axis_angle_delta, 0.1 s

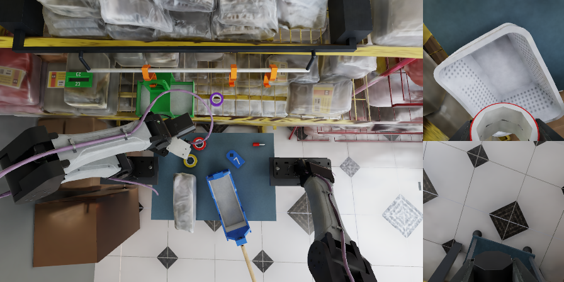R -484 -176 101, -25 -9 -96, -33 94 -1, 22. L 98 177 24, 7 16 -99, -91 41 0, 36. Camera 0 -4 775, 13 2 -99, 1 -100 -2

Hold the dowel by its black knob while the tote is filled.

right position: 0.0 0.0 0.0; rotation: 0.79 0.04 -0.62 0.1; gripper: 2.0
left position: 0.2 -0.2 -2.1; rotation: 0.39 -0.92 0.00 0.5; gripper: 0.0
